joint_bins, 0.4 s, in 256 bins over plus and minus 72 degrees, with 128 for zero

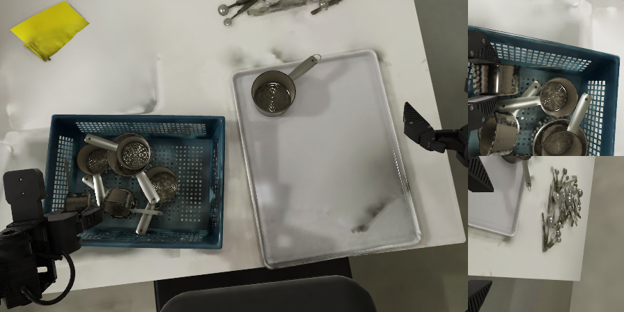R joints 27 -10 -35 -155 -6 68 42, 378 -347 145, 79 20 -58, 25 -97 1, 108. L joints -59 104 -90 -150 118 25 56, 250 311 59, 29 7 -95, 0 -100 -8, 42. Camera 163 -6 862, 20 1 -98, -12 -99 -4

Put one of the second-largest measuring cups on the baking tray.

128 128 128 128 128 128 128 255 126 130 131 127 132 131 129 0
